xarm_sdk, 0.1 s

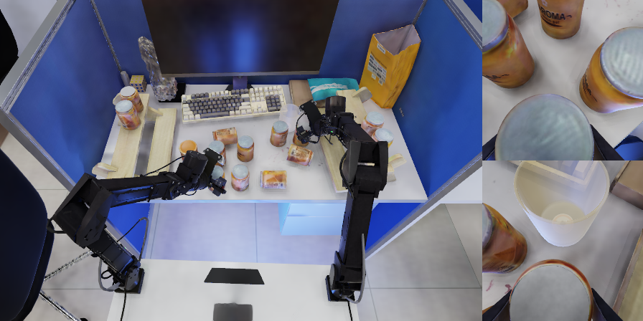R 549 -242 71, 51 38 -77, 60 -80 0, 63. L 335 80 65, 59 -39 -71, -55 -83 0, 63. Camera -181 -23 925, 56 2 -83, 4 -100 1
right.set_servo_cartesian([549.0, -241.8, 70.6, -179.7, -39.6, 36.3])
right.set_gripper_position(611)
left.set_servo_cartesian([334.6, 80.4, 65.5, 180.0, -44.6, -33.5])
left.set_gripper_position(612)

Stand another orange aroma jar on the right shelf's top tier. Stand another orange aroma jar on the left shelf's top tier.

right.set_servo_cartesian([546.1, -242.5, 90.0, -179.3, -40.2, 35.5])
right.set_gripper_position(220)
left.set_servo_cartesian([337.4, 87.5, 87.7, 180.0, -45.1, -32.4])
left.set_gripper_position(214)
